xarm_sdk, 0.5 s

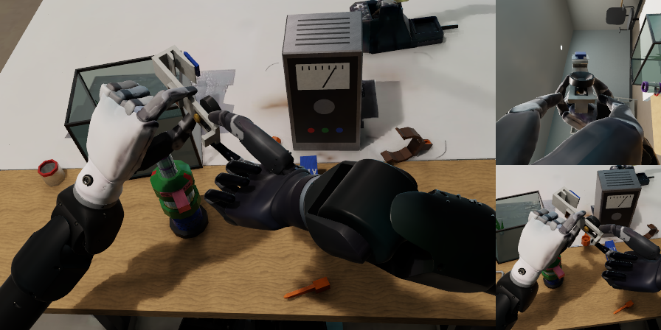R 384 -15 299, 65 72 24, 15 18 -97, 45, tips -19 70 181, -20 137 190, -26 87 129, -44 91 126, -64 96 121. L 417 19 306, 64 -76 -6, -11 -17 98, 30, tips 10 94 158, 9 155 163, 19 114 109, 37 109 105, 54 114 103. Camera 12 -189 710, 60 23 -76, 19 -97 -14
right.set_servo_cartesian([383.5, -14.9, 298.7, -76.3, 0.4, -41.9])
right.set_gripper_position(453)
right.move_thumb(-18.5, 70.2, 181.4)
right.move_index(-20.2, 137.1, 190.2)
right.move_middle(-26.3, 87.1, 128.5)
right.move_ring(-43.8, 90.8, 126.4)
right.move_little(-64.5, 96.0, 121.0)
left.set_servo_cartesian([417.5, 18.7, 305.5, 93.3, -11.1, 39.4])
left.set_gripper_position(323)
left.move_thumb(10.2, 94.4, 157.9)
left.move_index(9.3, 155.2, 162.9)
left.move_middle(19.4, 114.2, 109.3)
left.move_ring(36.5, 109.3, 105.4)
left.move_little(54.0, 113.6, 103.0)

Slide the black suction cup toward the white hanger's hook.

right.set_servo_cartesian([384.0, -13.0, 297.8, -76.8, 0.4, -41.9])
right.set_gripper_position(0)
right.move_thumb(-18.7, 73.8, 180.9)
right.move_index(-20.8, 130.1, 189.7)
left.set_servo_cartesian([417.4, 18.8, 305.9, 93.4, -11.1, 39.4])
left.set_gripper_position(0)
left.move_thumb(10.1, 94.0, 158.0)
left.move_index(9.3, 154.9, 162.9)
left.move_ring(36.5, 109.4, 105.2)
